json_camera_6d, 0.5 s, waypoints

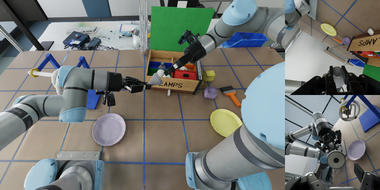R 104 -95 534, -81 58 3, 2 -2 100, 78. L 20 -39 535, 94 8 33, -27 -43 86, 23. Camera 750, -2 -55 -83
{"right": {"position": [0.104, -0.095, 0.534], "rotation": [-0.583, -0.812, -0.010, 0.017, -0.025, 1.000], "gripper": 0.078}, "left": {"position": [0.020, -0.039, 0.535], "rotation": [-0.214, 0.899, 0.381, -0.269, -0.429, 0.862], "gripper": 0.023}}

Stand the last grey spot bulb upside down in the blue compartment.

{"right": {"position": [0.069, -0.071, 0.534], "rotation": [-0.584, -0.812, -0.008, 0.018, -0.023, 1.000], "gripper": 0.078}, "left": {"position": [0.020, -0.039, 0.535], "rotation": [-0.214, 0.900, 0.380, -0.269, -0.428, 0.862], "gripper": 0.000}}
